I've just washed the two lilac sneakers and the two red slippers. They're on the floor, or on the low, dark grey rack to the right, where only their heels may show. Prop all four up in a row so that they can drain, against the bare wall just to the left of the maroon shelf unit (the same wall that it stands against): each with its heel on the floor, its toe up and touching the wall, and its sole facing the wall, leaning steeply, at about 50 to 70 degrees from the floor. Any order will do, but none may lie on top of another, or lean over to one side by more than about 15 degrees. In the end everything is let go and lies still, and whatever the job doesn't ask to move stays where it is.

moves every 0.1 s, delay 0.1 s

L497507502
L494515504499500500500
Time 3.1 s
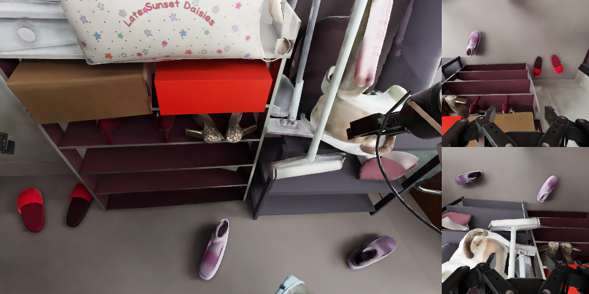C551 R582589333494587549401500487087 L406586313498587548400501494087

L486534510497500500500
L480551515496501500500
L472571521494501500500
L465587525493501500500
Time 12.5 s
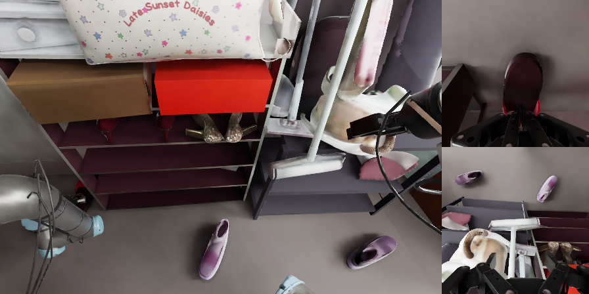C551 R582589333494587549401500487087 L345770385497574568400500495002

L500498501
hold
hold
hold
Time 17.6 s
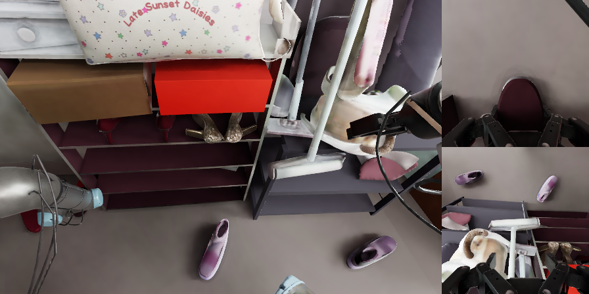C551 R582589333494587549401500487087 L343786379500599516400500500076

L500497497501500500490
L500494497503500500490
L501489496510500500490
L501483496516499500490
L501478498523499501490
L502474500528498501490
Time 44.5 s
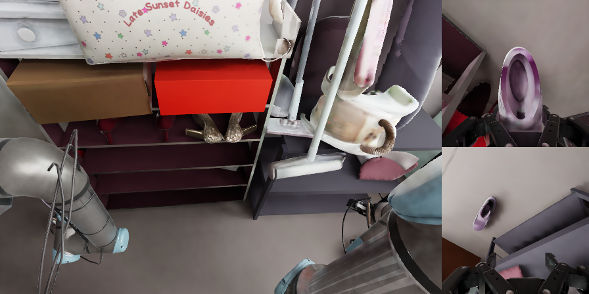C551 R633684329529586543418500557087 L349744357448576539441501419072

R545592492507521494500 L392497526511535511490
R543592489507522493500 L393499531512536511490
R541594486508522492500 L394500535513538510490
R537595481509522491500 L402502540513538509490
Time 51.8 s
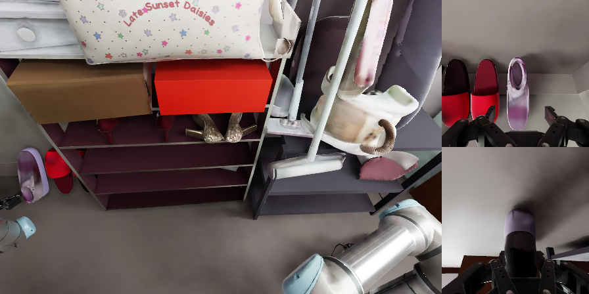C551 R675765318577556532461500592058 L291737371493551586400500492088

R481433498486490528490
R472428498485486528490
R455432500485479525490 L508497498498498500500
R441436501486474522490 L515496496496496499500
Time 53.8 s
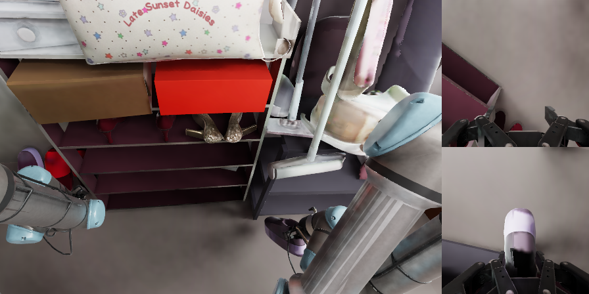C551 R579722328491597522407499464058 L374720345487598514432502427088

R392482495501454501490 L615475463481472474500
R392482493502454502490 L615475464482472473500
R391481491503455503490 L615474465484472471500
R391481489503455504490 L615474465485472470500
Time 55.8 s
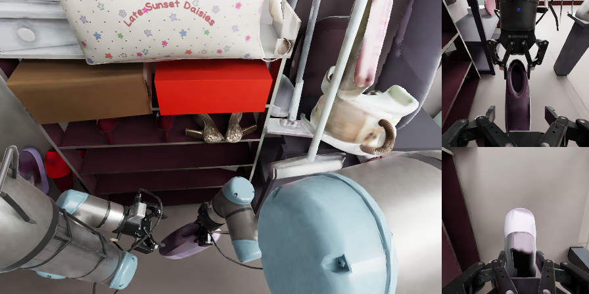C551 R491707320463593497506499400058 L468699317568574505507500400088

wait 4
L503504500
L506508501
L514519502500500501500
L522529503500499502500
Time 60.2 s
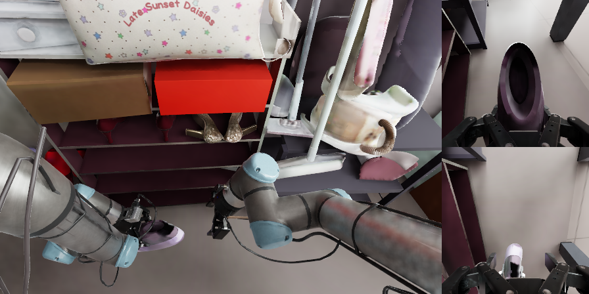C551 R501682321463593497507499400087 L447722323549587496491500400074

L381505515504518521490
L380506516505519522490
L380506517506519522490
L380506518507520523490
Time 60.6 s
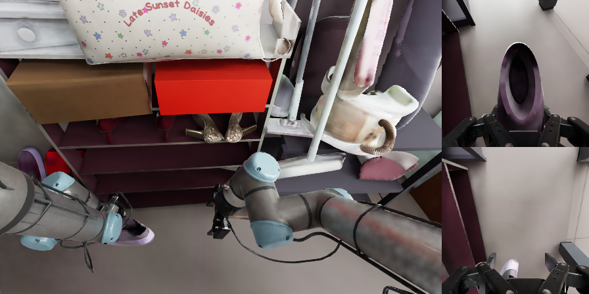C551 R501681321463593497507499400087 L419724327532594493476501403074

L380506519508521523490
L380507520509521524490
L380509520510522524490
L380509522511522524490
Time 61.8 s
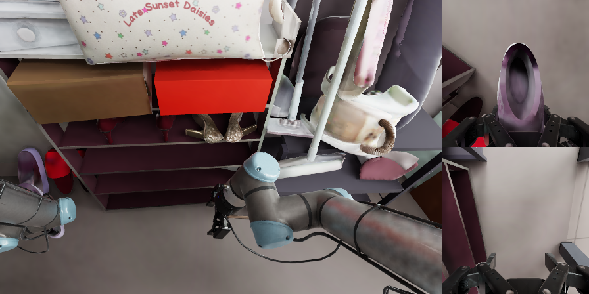C551 R501681321463593497507499400087 L334730345480595523428501430074

L383512527520521517490
L384513530520521516490
L385513531521521515490
L389515535522522514490
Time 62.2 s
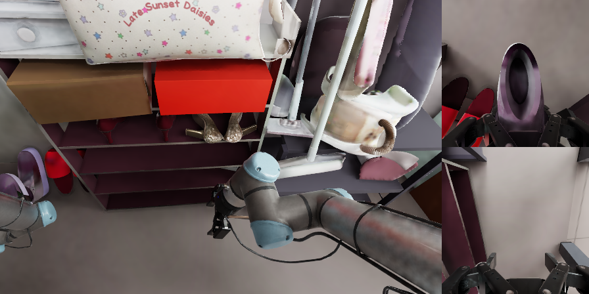C551 R501681321463593497507499400087 L306733352473587542417501444074

L392516538523523513490
L402519545525524512490
L410521550526526511490
L426525557525526509490
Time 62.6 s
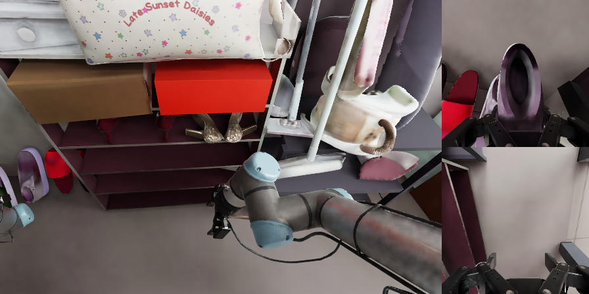C551 R501681321463593497507499400087 L280738362475574562408501461074

L440527562524526508490
L457528561520523506490
L471527558516519504490
L483522546512514503490
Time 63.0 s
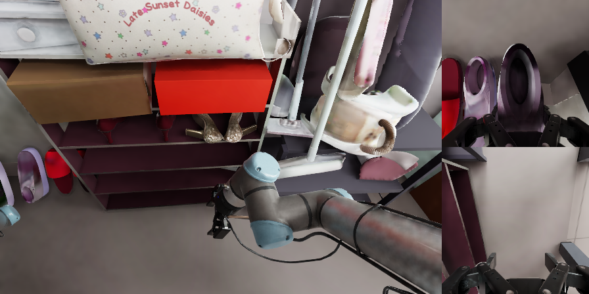C551 R501681321463593497507499400087 L266743376484560578402501479074

L491517536508509502490
L496511523505506501490
L498507513502503500490
L500503507
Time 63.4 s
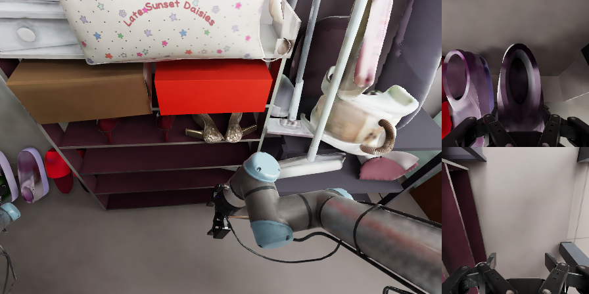C551 R501681321463593497507499400087 L261749387492552585400500491074

L500502504
hold
hold
hold
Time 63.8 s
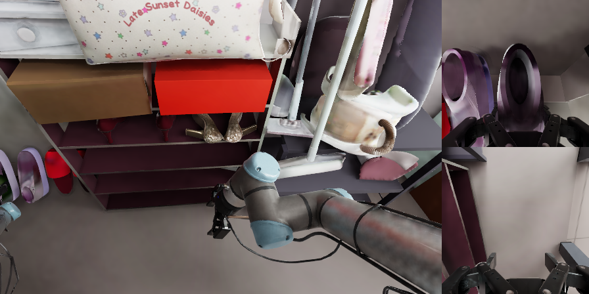C551 R501681321463593497507499400087 L261749388493552585400501492074

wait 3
L500501501
L500502502
L499506507
L499510510
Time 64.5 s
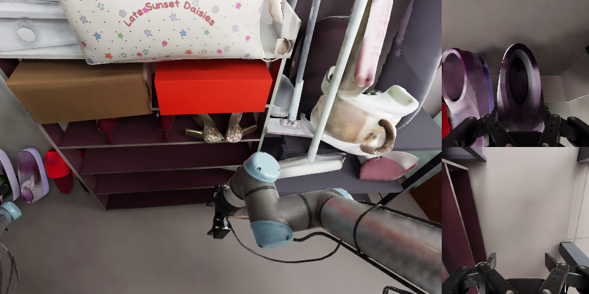C551 R501681321463593497507499400087 L261750389493551585400501492074

L499512512500501500490
L499513513
L499512512
L499510510
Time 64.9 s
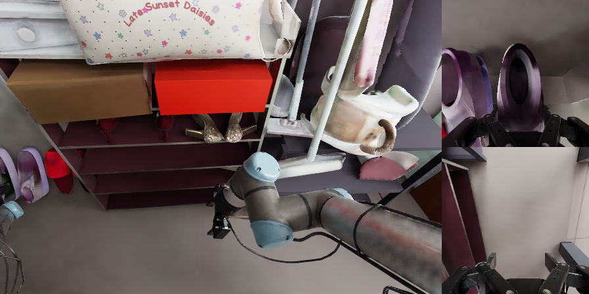C551 R501681321463593497507499400087 L261752391494551586400501493074

L499507508
L499505505
L499503503
L499502502
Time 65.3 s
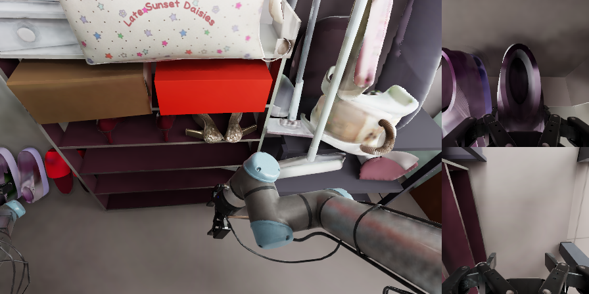C551 R501681321463593497507499400087 L261754393494551586400501493074

L500502501499500500515
L500501500499500500515
L500501500499500500514
L500500500500500500515
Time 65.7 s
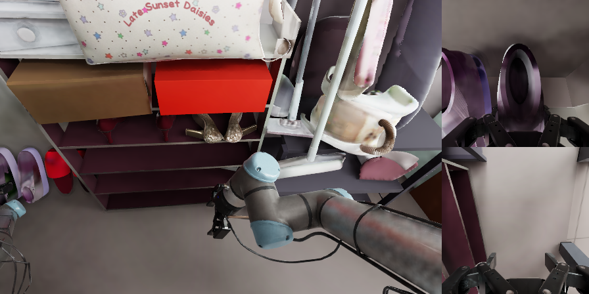C551 R501681321463593497507499400087 L261755394494552585400501493074

L499497497500500501515
L499494495
L500489486
L501485479
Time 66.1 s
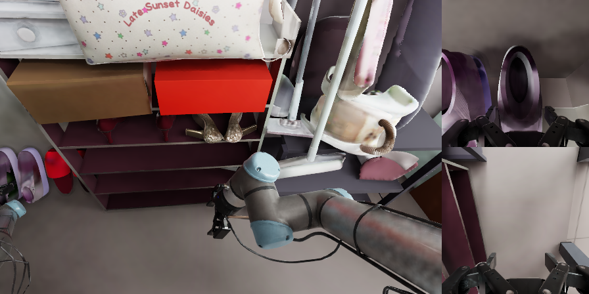C551 R501681321463593497507499400087 L261755393494552585400500493087

L502477467
L503470457
L504461447
L505453440499500500500
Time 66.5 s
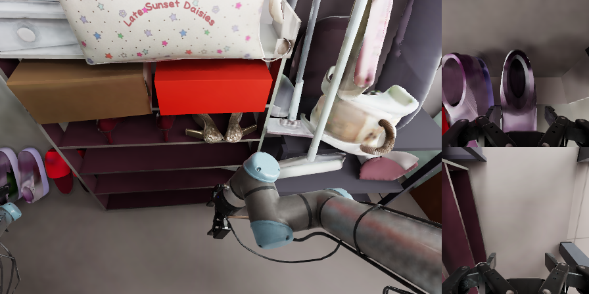C551 R501681321463593497507499400087 L261751388494552585400500493087

L506446436497500499500
L506441434495500499500
L506442437493500499500
L506444442492500499500
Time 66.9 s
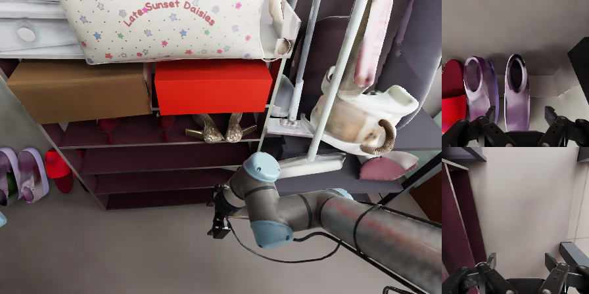C551 R501681321463593497507499400087 L262740374494554584400500493087

L505454453493500499500
L504464463494500500500
L502476475496500500500
L501485485
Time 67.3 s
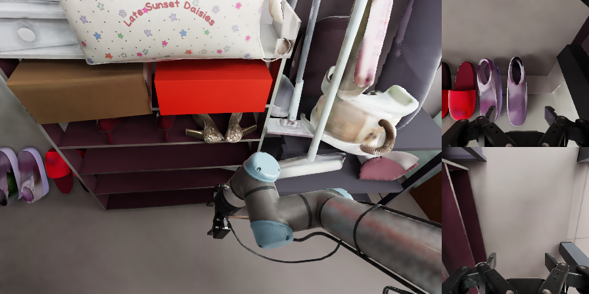C551 R501681321463593497507499400087 L264727360495559581400500493087

L500492491
L500496495
L500498497
hold
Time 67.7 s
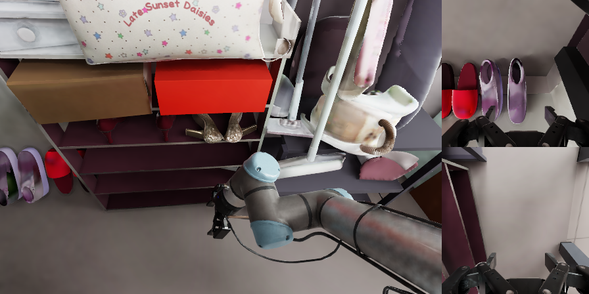C551 R501681321463593497507499400087 L264724358495560580400500493087

hold
hold
hold
hold
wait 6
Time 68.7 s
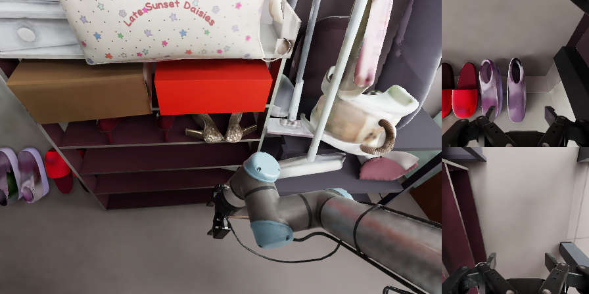C551 R501681321463593497507499400087 L264723357494560580400500493087

hold
hold
hold
hold
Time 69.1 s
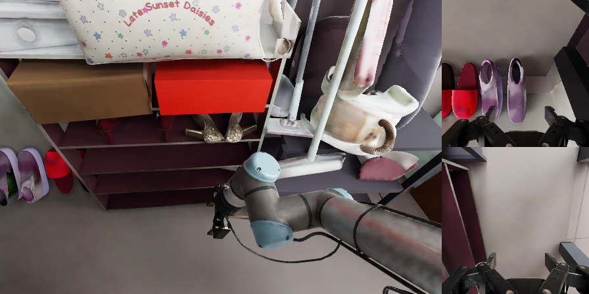C551 R501681321463593497507499400087 L264724357495560580400500493087

done
